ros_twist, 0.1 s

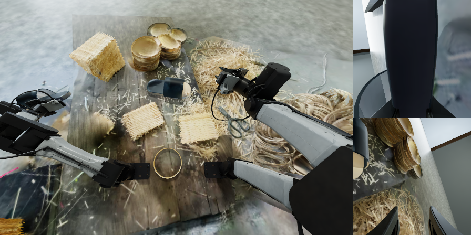R 403 -192 282, 80 55 -21, 40 -25 88, 34. L 394 776 70, 85 26 -47, -43 -19 -88, 18. Camera 57 7 631, 36 -1 -93, -1 -100 1

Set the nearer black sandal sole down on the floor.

right_twist: {linear: {x: 0.000, y: 0.000, z: 0.000}, angular: {x: 0.00, y: 0.00, z: 0.00}}
right_gripper: {position: 0.035}
left_twist: {linear: {x: 0.002, y: 0.000, z: 0.005}, angular: {x: 0.00, y: 0.00, z: 0.00}}
left_gripper: {position: 0.000}
